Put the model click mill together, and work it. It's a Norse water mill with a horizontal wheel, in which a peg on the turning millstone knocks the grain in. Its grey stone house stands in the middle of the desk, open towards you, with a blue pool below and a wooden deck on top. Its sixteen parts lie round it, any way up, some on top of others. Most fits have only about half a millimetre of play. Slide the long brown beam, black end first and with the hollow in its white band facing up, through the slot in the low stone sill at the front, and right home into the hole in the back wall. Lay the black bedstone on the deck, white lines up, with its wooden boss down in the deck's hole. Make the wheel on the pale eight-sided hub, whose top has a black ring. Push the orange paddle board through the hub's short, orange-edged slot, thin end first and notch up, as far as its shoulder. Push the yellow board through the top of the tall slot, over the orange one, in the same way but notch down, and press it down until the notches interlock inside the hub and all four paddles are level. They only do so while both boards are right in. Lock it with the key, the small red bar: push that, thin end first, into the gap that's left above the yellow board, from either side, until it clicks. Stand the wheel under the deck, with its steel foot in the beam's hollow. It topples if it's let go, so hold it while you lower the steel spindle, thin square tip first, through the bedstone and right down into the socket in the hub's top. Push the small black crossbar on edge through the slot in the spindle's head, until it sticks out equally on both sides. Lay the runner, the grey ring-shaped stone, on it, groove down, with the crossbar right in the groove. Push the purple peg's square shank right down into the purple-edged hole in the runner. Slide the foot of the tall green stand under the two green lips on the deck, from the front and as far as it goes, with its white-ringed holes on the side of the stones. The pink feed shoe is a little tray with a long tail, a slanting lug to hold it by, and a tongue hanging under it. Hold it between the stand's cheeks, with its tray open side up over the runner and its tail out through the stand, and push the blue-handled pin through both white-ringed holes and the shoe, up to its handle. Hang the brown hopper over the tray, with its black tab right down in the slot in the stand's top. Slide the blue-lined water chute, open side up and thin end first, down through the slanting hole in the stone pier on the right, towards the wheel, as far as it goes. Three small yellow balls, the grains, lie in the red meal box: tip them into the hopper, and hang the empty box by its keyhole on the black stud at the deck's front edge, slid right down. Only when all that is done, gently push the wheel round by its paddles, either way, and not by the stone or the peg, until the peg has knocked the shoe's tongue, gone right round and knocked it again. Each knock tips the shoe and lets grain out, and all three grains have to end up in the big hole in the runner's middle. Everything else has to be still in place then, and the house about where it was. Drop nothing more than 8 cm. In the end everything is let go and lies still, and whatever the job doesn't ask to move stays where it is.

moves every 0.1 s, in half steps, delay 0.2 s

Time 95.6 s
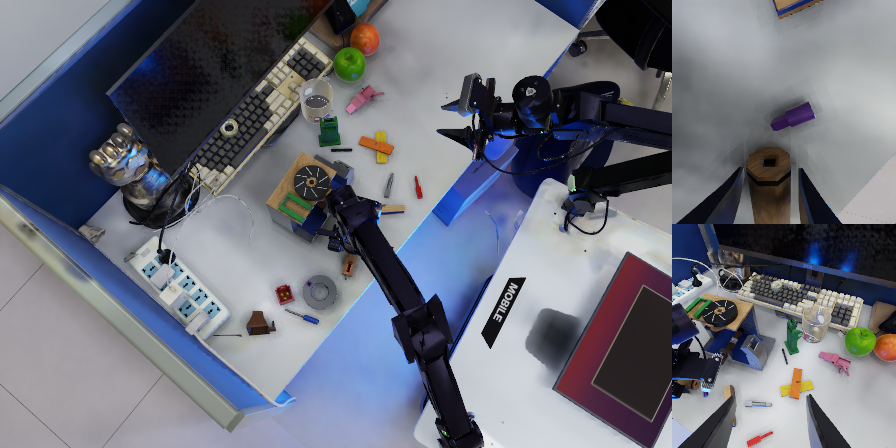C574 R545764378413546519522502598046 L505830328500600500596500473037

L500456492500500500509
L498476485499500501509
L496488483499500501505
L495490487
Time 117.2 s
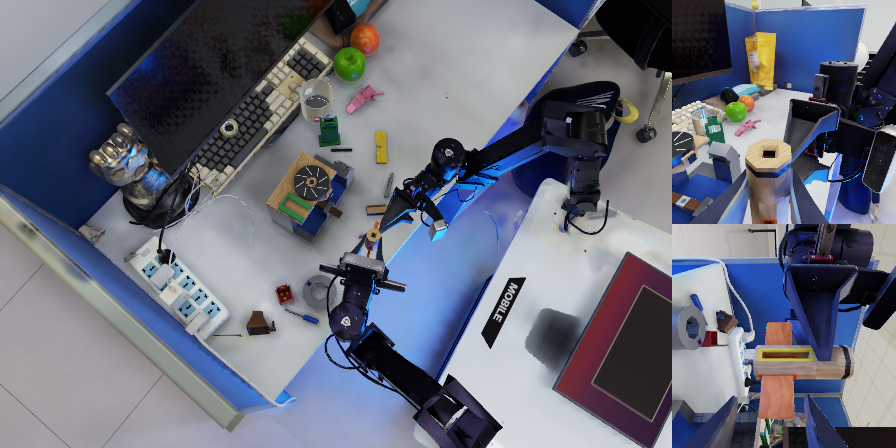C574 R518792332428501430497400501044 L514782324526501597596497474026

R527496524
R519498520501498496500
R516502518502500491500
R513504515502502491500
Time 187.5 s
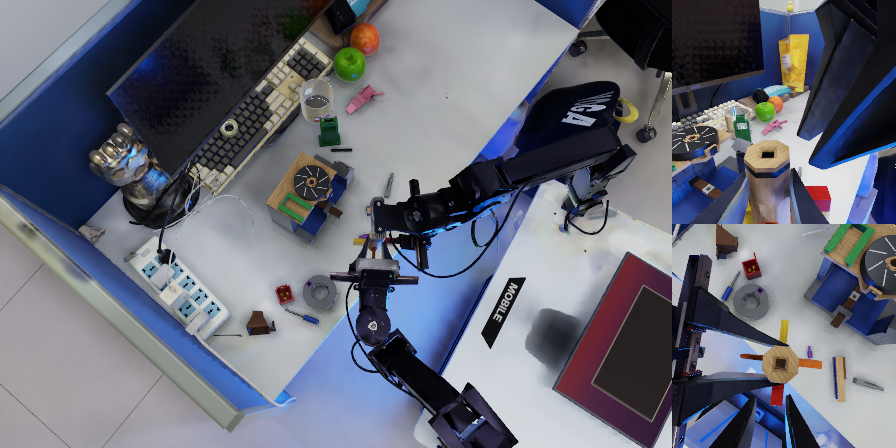C574 R521776323449586494493503600020 L515783324504500600600501496026

R520566543524468468505 L473498462504482504490
R520564534522464466505 L468502455504476501490
R520560534522464466500 L465506446504472501490
R521556533523466469505 L452508446506466503490
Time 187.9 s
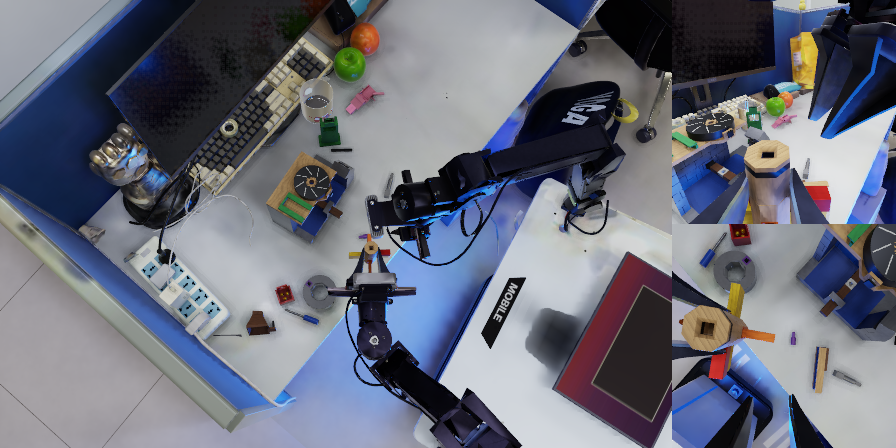C574 R522783330460592497478494597024 L512785318496500600600502504026

R523552531523468469500 L442512448506462503490
R522538523517478475500 L454504464506472503490
R522538526519478474500 L445504474504470501490
R523542529520474469500 L429508477504466501490
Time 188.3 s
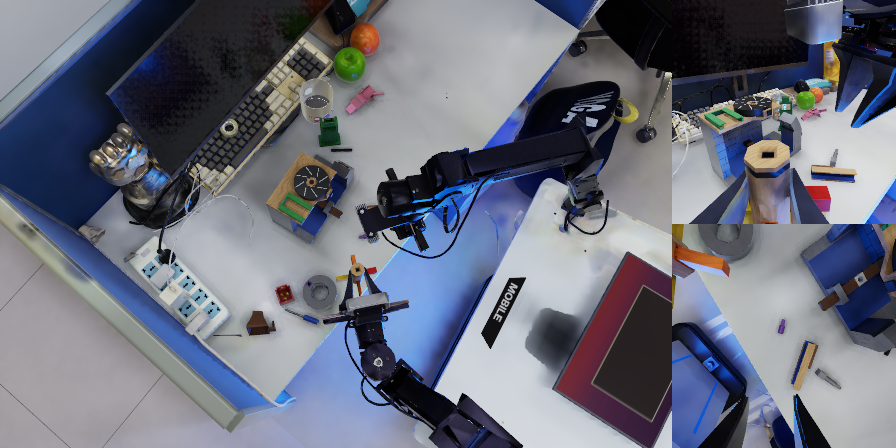C574 R522790335471596500460488591029 L505789308478500597597502522026

R524538527517480472500 L442506480504472501490
R527538527517478472500 L440502492506472503490
R524536527517474472500 L429502501504468504490
R525534526516478474500 L439500499504472504490
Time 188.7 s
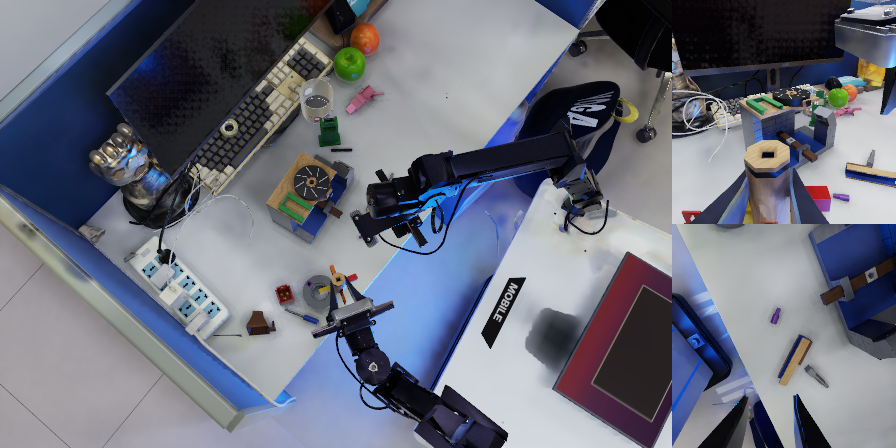C574 R522795338479598505448485584029 L496793305463500593593501537026

R527534524516480474500 L436500499504474504490
R525532523516478474500 L426502501506474503490
R525534526517478472500 L422504500504472501490
R527538530520474469500 L450498495503480503490
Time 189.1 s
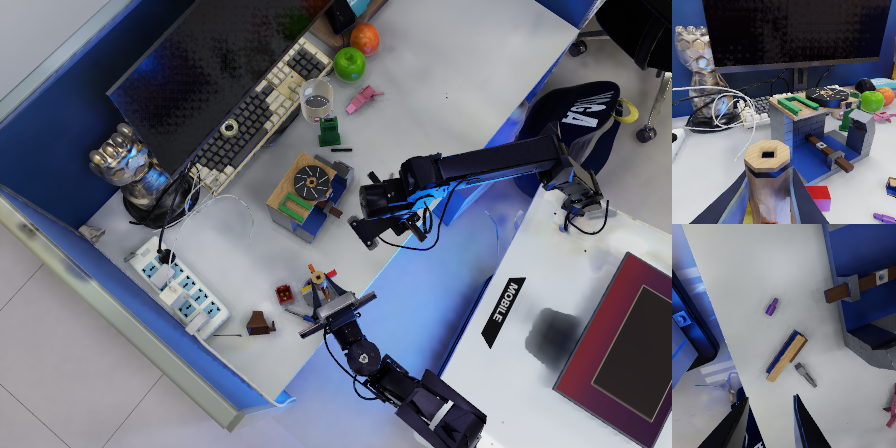C574 R521799341486598510436483575029 L485796306449500586586501551026

R526542534522470466500 L476492494504488504490
R527546538524468465500 L488490495503494503490
R529544537522468464500 L491488495503494503490
R526544537522466464500 L491488495503496503490
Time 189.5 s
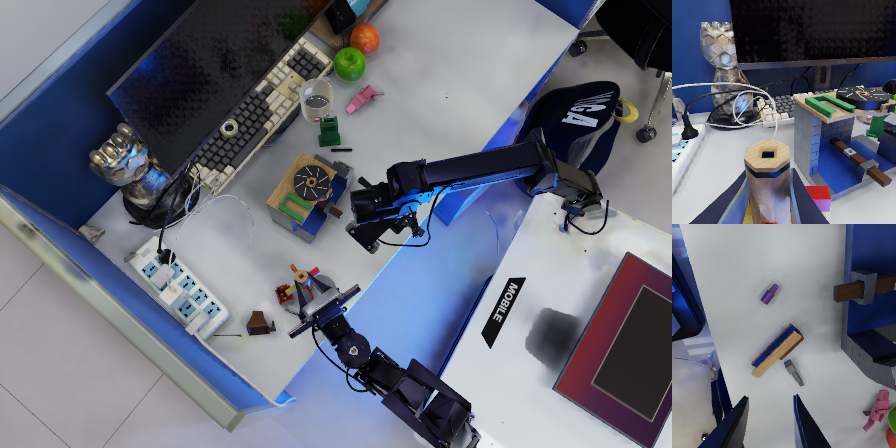C574 R521805344494598518424484563029 L478797307442500581581501558026

R526546540522466464500 L491488492503496503490
R527548541524466465500 L496490496
R525544538521470468500 L497492497
R524532530517478472500 L499494499
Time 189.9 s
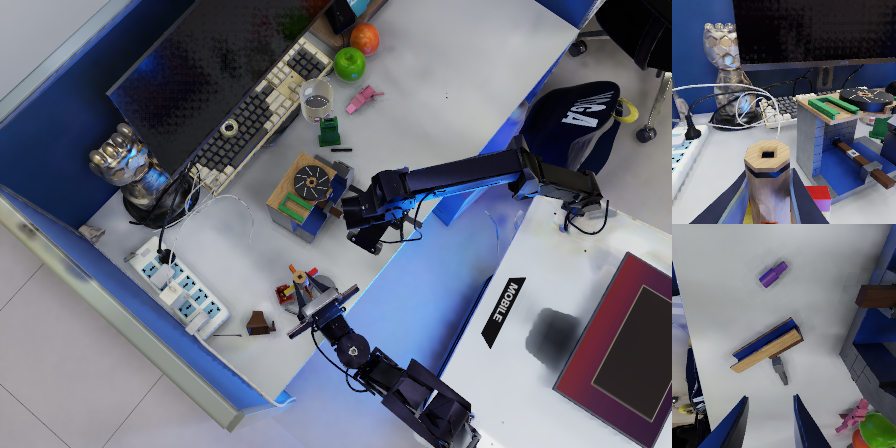C574 R521812350502596529411488545029 L477797306441499581581502559026

R524528527512484475500 L499496499
R525526526509488478500
R528528526509490478500
R528526523510492480500
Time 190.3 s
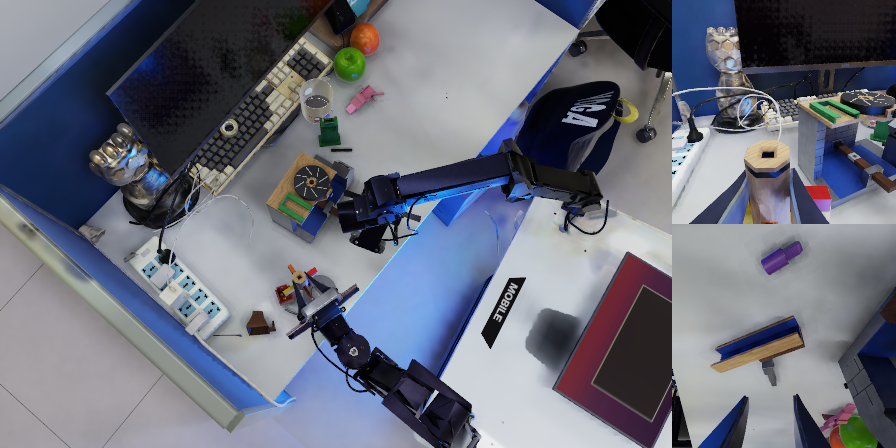C574 R520818354505593536406492533029 L477796306441498580580502559026

R526522519509492481500
R526520519509492481500
R526520519508492480500
R528520520508492480500
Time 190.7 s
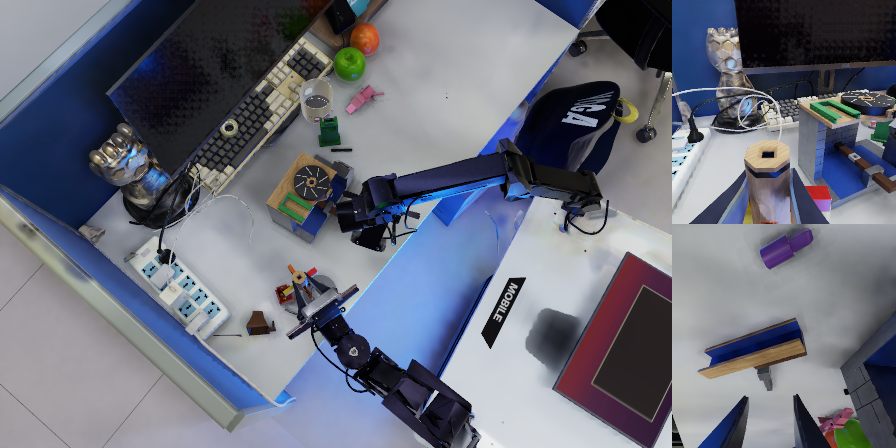C574 R520821356506592539405494530029 L477796306441498580580502559026

R528516517506494481500
R528510514506496484500
R527508511506498484500
R529506510505498483500
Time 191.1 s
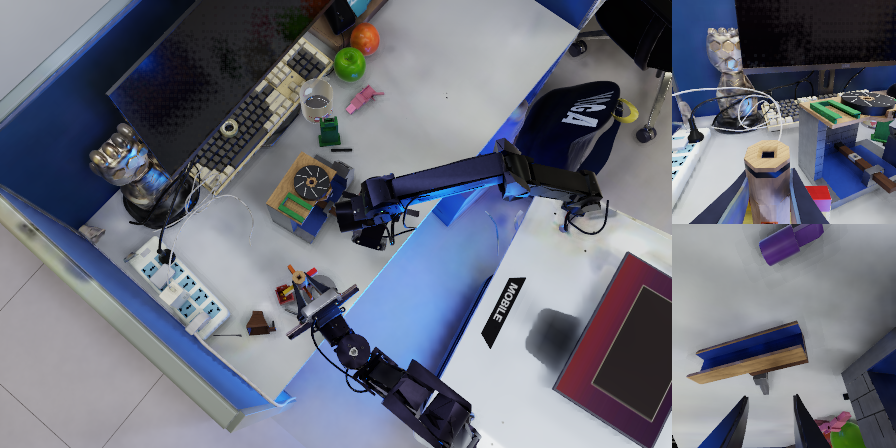C574 R520823357506591540404495527029 L477796306441498580580502560026

R529504510503498484500
R530504508505498483500
R523504507504498487500
R514502505502498491500
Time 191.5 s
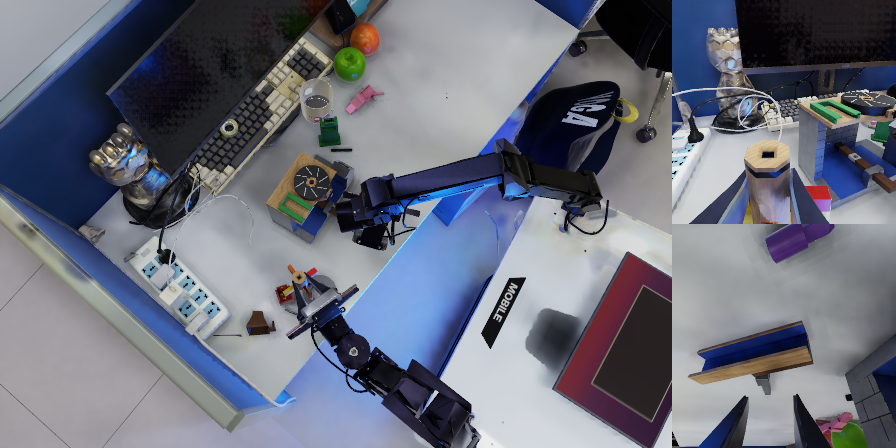C574 R522824358509591541404497527029 L477796306441498580580502560026

R506500503
R504500501
hold
hold
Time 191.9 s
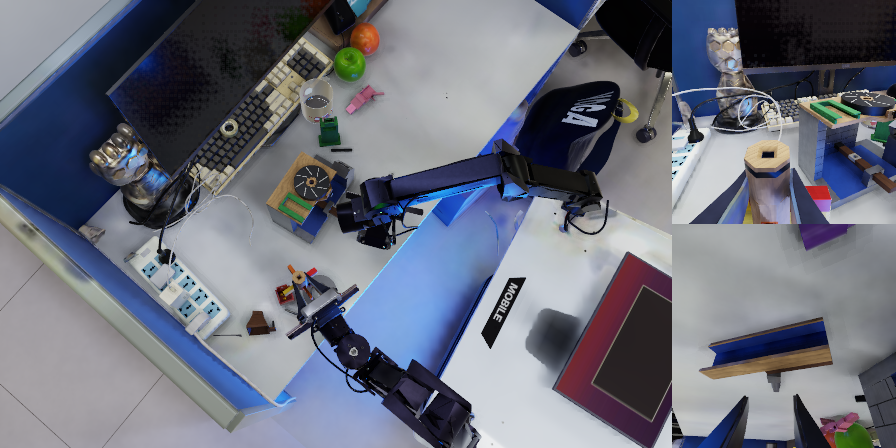C574 R524824358512590542403501526029 L477796306441498580580502560026

hold
R502514507
R504526514
R501522514502500504500
R496514510500500506500
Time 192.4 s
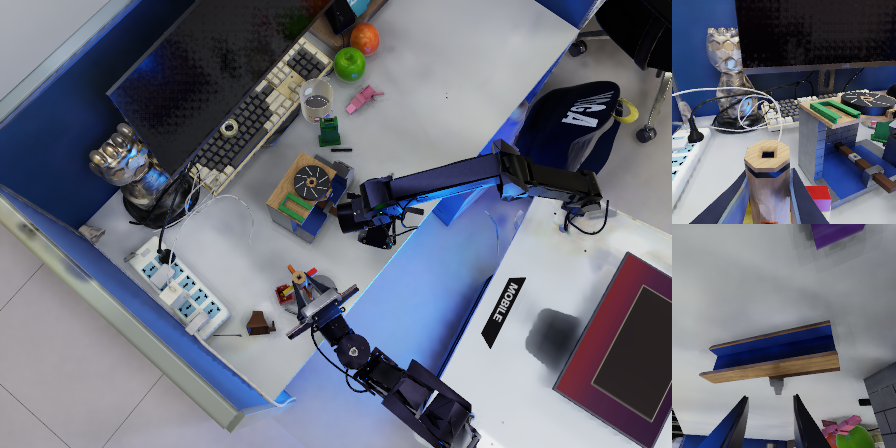C574 R525826359514590542403503526029 L477796306441498580580502560026

R492508506499500507500
R493510507
R495508506
R494502503
